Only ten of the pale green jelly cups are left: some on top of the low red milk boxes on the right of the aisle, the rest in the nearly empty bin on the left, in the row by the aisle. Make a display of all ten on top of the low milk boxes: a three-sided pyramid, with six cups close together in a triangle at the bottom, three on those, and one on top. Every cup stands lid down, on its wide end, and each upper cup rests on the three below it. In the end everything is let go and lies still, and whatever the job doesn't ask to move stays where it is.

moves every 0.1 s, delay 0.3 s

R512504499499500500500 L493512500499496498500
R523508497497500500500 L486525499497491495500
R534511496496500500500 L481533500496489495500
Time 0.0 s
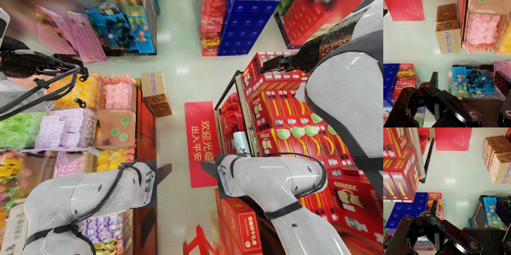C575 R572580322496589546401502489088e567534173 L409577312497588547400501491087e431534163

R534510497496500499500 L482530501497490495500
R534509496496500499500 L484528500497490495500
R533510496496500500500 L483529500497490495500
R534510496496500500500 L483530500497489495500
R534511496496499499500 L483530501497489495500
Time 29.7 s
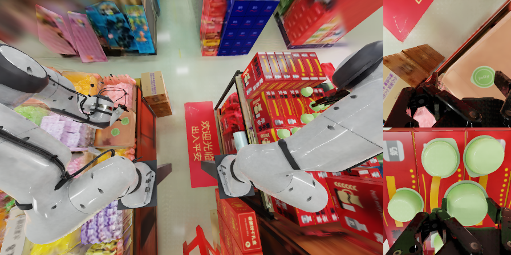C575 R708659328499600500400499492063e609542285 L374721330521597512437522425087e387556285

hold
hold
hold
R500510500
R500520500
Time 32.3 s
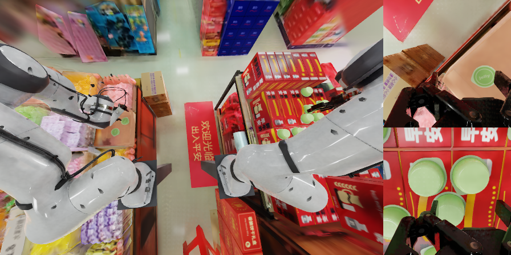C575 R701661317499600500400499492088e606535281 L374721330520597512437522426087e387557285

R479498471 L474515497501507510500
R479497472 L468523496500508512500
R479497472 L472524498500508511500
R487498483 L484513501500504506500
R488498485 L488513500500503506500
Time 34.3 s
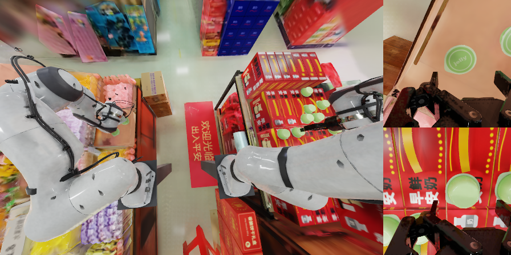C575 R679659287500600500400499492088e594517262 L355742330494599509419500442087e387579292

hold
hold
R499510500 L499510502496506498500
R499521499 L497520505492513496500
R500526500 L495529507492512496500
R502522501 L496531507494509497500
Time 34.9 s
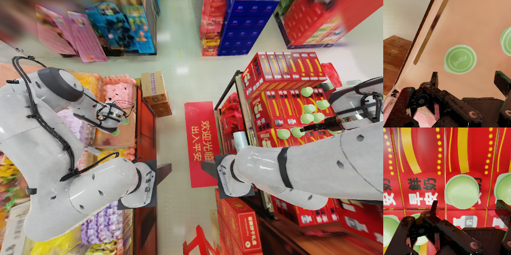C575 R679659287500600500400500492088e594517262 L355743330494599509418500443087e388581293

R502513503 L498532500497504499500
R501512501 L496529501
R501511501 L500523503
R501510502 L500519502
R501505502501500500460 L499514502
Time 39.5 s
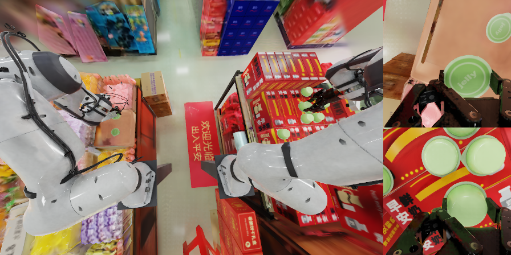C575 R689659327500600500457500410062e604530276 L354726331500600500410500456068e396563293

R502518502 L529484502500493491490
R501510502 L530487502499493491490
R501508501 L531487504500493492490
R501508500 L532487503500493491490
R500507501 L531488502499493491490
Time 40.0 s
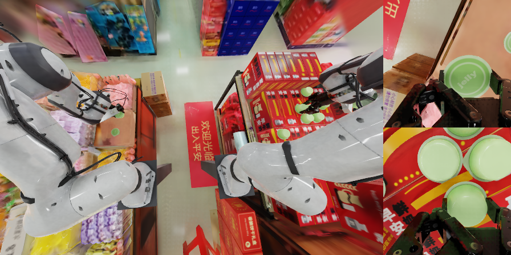C575 R690667326500600499457499410062e607533278 L367719333514599501416513447068e396556290

R500505501 L530488503499493491490
R500504501 L531488504499493491490
R501503501501500500527 L532488503499493491490
R501501501501500500527 L530488502498493491490
R501500501500500500527 L531488503498493491490
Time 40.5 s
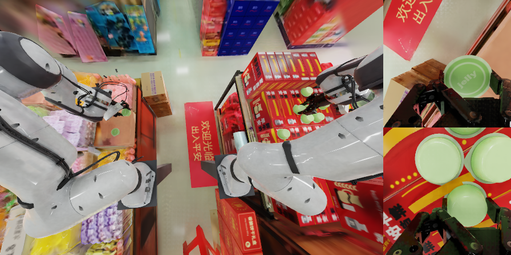C575 R690670326500600499457499410062e608535279 L384713335530595503427525436068e397550288

R500500500500500500519 L532487504498493491490
R494490501 L531487504497493491490
R490479502500501500492 L530488503497493491490
R478475503499503502491 L531488503497494491490
R471480503499505505494 L531488503497494491490
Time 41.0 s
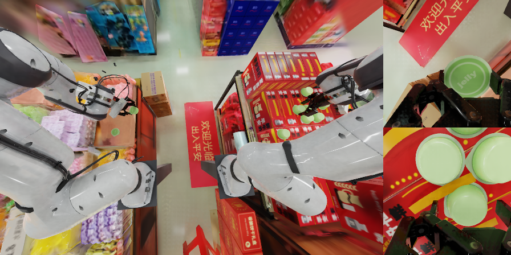C575 R690670327500600500457500410088e607534278 L401706336545589504441533427068e398546285

R467490503498508507500 L531487503497494491490
R468491504499509509500 L530488503497494491490
R466492506498509510500 L531489502496494491490
R466493506498510509500 L531488503496494490490
R466495506497510509500 L531487504496494490490
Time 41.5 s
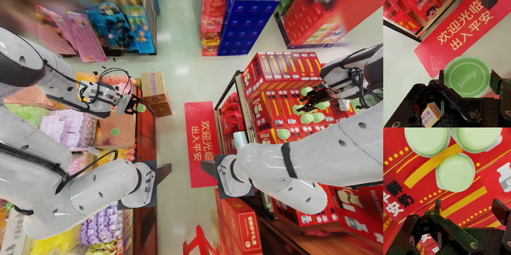C575 R678661329491600499450495414080e602528275 L416700338558581505454538420068e399543284

R465496506498509509500 L530487503496494491490
R466495505497509509500 L530488503495495491490
R466495505497509509500 L532488503495495491490
R465495507496509509500 L531488503495495491490
R465495507496509509500 L530489504495495491490
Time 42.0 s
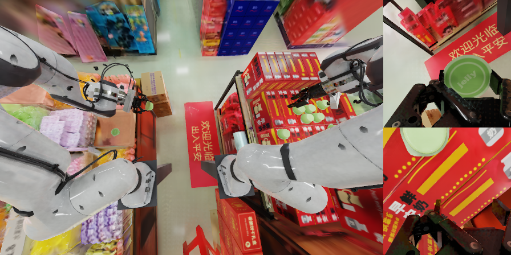C575 R660659332474597498437481424080e599526275 L432693339571571506469539413068e400542284

R466495506496509509500 L531488504495495490490
R466495506496509509500 L530489504495495490490
R466495505495509509500 L530490503495496491490
R465495506495509509500 L531489503494496491490
R465495506495508509500 L531488504494496490490
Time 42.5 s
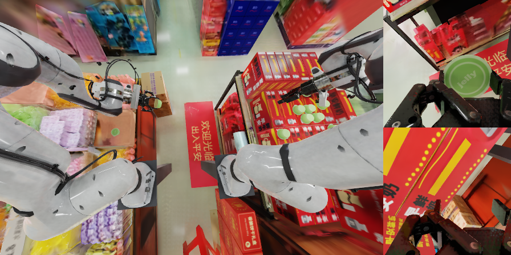C575 R642656335458591496430465437080e597525275 L449686341581558507483535408068e401542284

R466495505494508509500 L531489504494497490490
R466495505494508509500 L530490504494497490490
R466495507494508509500 L531489505494497491490
R466496507493508509500 L531489504494497491490
R467496506493507509500 L531489504494497491490
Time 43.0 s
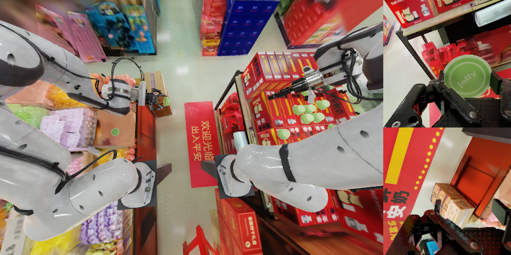C575 R623654339441581495429446454080e595525276 L467679343590542508496526404068e401544286

R467496507493507509500 L530489505493497490490
R467496507493507509500 L531490505493498490490
R466496506492507509500 L531489505493498490490
R466496506492507509500 L531490504493498491490
R467496506492506509500 L531489504494499491490
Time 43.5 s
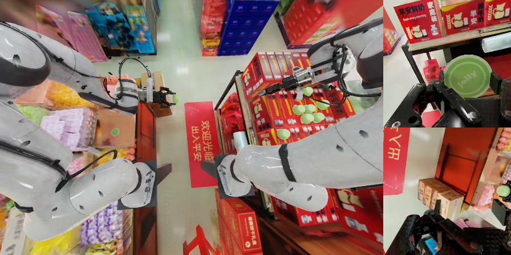C575 R607652342429570494434431470079e594525278 L481673344596528509504517401068e401547288

R467496507492506509500 L531489504494499491490
R467496507491506508500 L532490505493499490490
R467496507491505508500 L531490504493499490490
R466495506491505509500 L531490505493500490490
R466496507491505509500 L531490505493500491490
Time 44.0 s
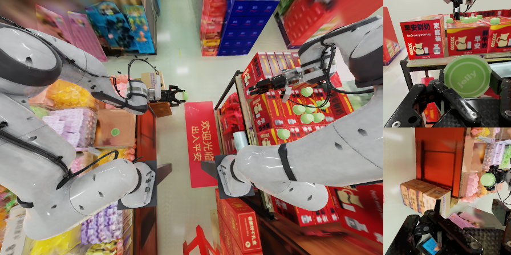C575 R587649345417555493445417491079e593527281 L499666346599511509509503400068e403553292

R467497506491505509500 L532490504493500491490e511514510
R467497506491504508500 L532490504493500491490
R467497505491504509500 L531490504493501490490
R466498505490504509500 L531490505493501490490
R480500503494502505500 L517496503496500494490
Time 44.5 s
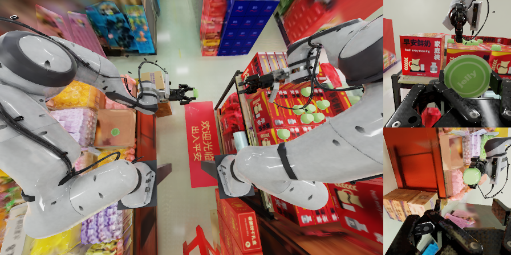C575 R571647348409541493458410507079e592530284 L514660348600496509509491401068e405560296

R483501502496502504500 L516496502496501496490
R483498503495502504500 L516493503496501495490
R478500502494502505500 L521493503496501494490
R487502502496501503500 L513500501497501496490
R491501501 L508500501497501497490
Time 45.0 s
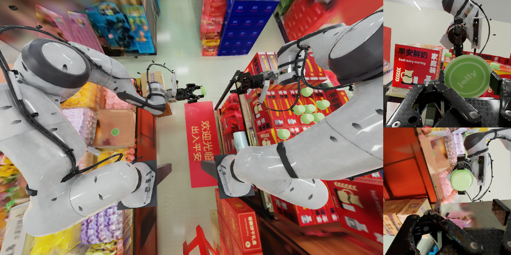C575 R559646350405530493470407521079e592532287 L525655349598484509506482402068e408566299

R492501500 L507497502497501497490
R489501500 L511498501498501497490
R490502500 L510500500498501498490
R493501500 L508500501498501498490
R493501499 L507499501498501498490
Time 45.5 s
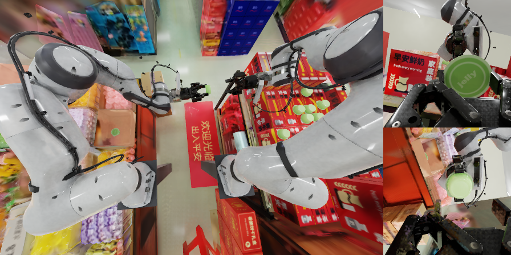C575 R551647351404525492474407525079e591533289 L532652350597477509503477403068e411570301

R492502499 L507499501498500497490
R492501499 L508500500498500498490
R496500500 L504501500
L502502500
L501502500
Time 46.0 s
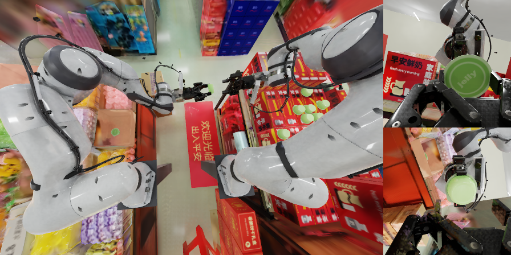C575 R547648351404525492474407525079e590533289 L536651350596474509502474403068e412572302

L501502499
L501502499
L501502499
L501502499
hold
hold
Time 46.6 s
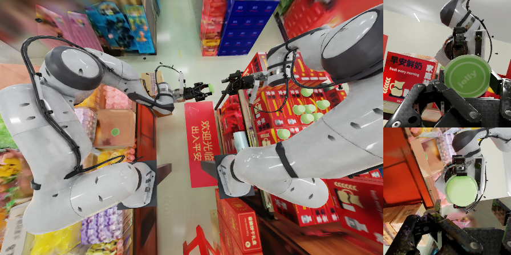C575 R547647351404525492474407525079e589533289 L536651350596474509502474403068e412573302

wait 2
R489504499
R479507498
R480506499
R486504500
R490502500
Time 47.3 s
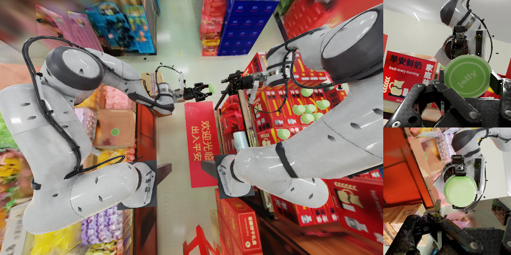C575 R543649350403525493474407526079e589533290 L536651350596474509502474404068e412573302

R487504498500499500500
R487504499
R491502501
R494502501
R494502500
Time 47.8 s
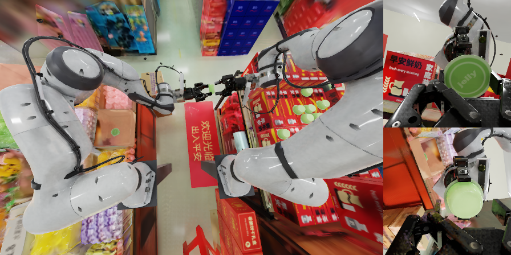C575 R537650349404526492473407525079e586533290 L536651350596474509502474404068e412573302

R493503500
R493503500
R494503500
R496502500500500501460
R498501500500500501460
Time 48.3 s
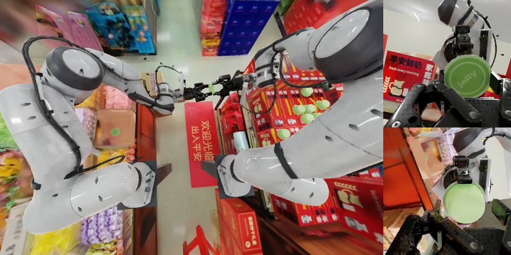C575 R534651349404526492473407525079e585533291 L536651350596474509502474404068e412573302

R500501500500500501460
R500500501500500500460
R500499501500500500460
R500499501500500500460
R500500500500500500460
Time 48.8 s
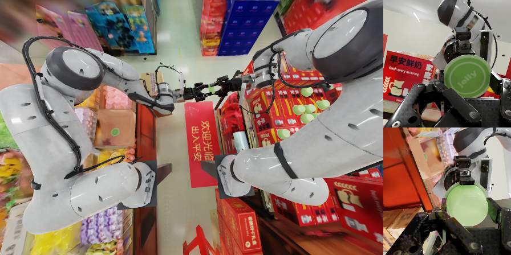C575 R532652349404526492473407525063e585533291 L536651350596474509502474404068e412573302

hold
L500500500500500500520
L500500500500500500520
L500500500500500500520
L500500500500500500513
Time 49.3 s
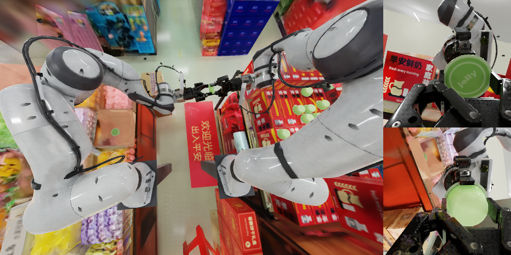C575 R532652349404525492473407525063e585533291 L536651350596474509502474403068e412573302

R512498500 L488503499
R524495500 L476507498
R535494498499500498490 L465509496501500502500
R536495495498500496490 L464508494502500506500
R533497493497501492490 L468508493504499509500
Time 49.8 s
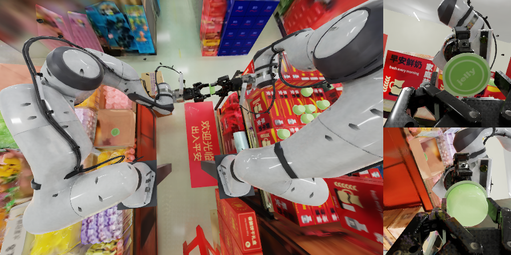C575 R535651350404526492473407525063e585533291 L534652350596474509502474404087e412573302

R533498493496501491490 L469509492504499509500
R534499490495502490490 L469512491504499509500
R534501489495502491490 L467513491504499509500
R533502489496502490490 L468511492504500509500
R533501489496502490490 L469510491504500509500
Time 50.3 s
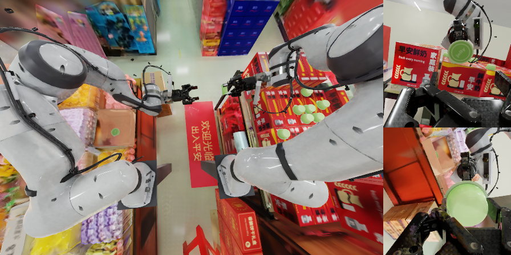C575 R555650347408538492462413532063e588529286 L515659347599486509506480402087e404565297

R533501488496502490490 L468512492504500509500
R533502487496502491490 L468512491504500509500
R533503488497502491490 L468511491505500509500
R533502489497502491490 L468512491505500509500
R533501489496503490490 L468512491504500509500
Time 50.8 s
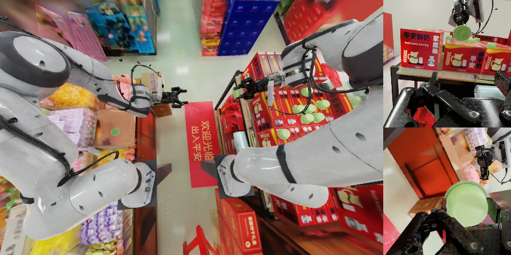C575 R571651342414551493450423539063e588525281 L500664344600500509509488401087e401558293

R533501488496503490490 L468512492504501509500e501485492
R533502488497503490490 L468511492504501509500e502486493
R532502488497503491490 L469511491504501509500
R533502488497504491490 L469512491504501509500
R533502488497504491490 L468512491504501509500
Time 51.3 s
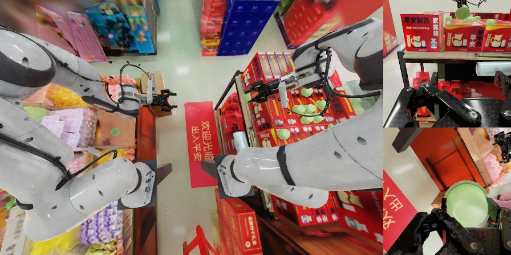C575 R589653337424565494440435547063e588522276 L482671340598516509509497400087e399551289

R533502488497504491490 L468511492504501509500
R532501489497503491490 L468511492504502509500
R533501489497503490490 L468512491504502509500
R533501489497504490490 L468512492503502509500
R533502489498504491490 L468512491503502509500
